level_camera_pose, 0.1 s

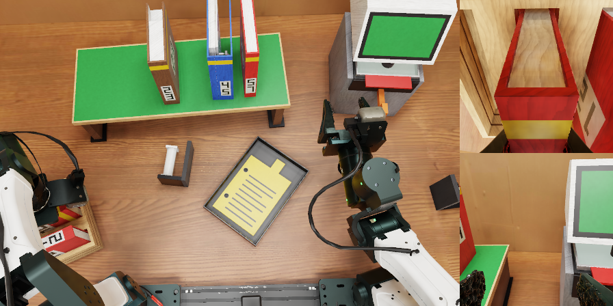R 205 678 335, -8 1 100, 100 -1 8, 66. L -409 803 152, -25 96 -11, 40 0 -92, 26. Camera 931, -2 94 33, 100 2 0
R551670334492501600600499508066 L398701288475596489540500408026

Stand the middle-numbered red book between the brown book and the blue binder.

L398697289474596491540502408000
